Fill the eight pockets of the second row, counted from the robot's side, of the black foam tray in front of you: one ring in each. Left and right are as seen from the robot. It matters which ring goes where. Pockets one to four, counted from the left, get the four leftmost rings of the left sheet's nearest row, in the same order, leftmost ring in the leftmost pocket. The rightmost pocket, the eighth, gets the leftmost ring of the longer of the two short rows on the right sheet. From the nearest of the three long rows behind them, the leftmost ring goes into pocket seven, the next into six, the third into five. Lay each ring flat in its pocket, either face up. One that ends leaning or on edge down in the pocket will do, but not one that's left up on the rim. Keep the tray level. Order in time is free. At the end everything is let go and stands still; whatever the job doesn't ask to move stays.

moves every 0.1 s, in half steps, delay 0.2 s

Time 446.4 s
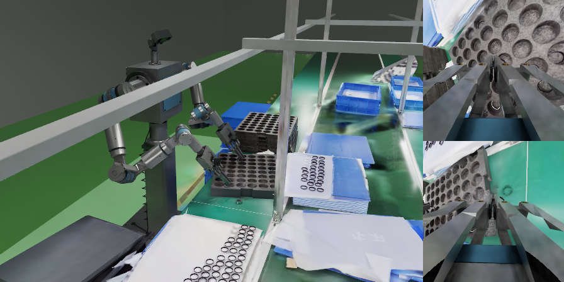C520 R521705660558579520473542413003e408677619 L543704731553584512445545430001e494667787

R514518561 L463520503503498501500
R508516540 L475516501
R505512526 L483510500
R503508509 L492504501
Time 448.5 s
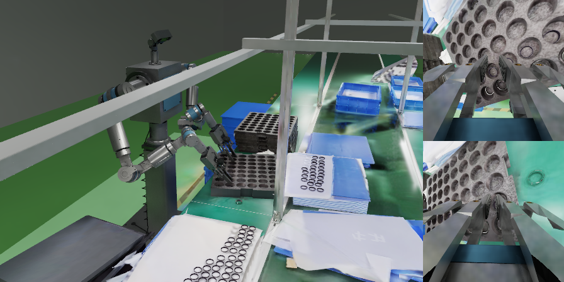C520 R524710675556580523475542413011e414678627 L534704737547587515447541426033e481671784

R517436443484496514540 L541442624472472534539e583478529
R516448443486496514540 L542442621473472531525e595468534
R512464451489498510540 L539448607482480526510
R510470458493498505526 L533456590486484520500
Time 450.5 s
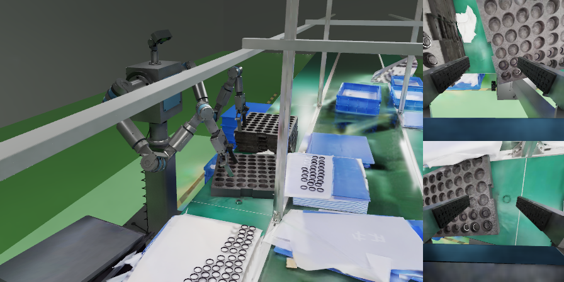C520 R529690657543590512474525407092e442664621 L548681780511599496464500407092e502659783

done
